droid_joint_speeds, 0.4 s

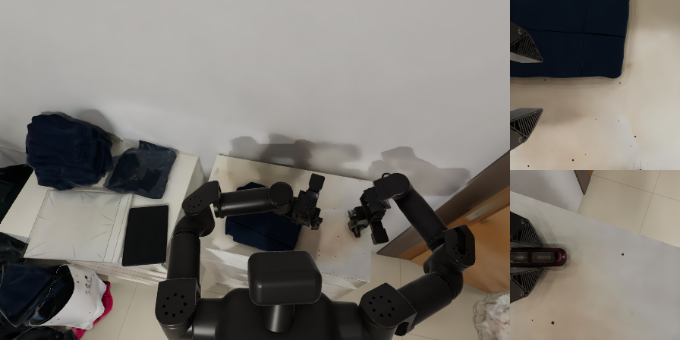R joints -69 -61 73 -83 46 -77 56, 385 -350 15, -1 0 -100, -17 99 0, 23. L joints -78 8 -84 -93 155 26 89, 361 -129 108, 10 -9 -99, -33 -94 5, 52. Camera -47 45 1243, 49 2 -87, 3 -100 0

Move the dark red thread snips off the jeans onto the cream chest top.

[0.00, 0.00, 0.00, 0.00, -0.01, 0.00, 0.01, 0.88, 0.02, 0.01, 0.01, -0.02, 0.00, -0.01, -0.01, 0.50]
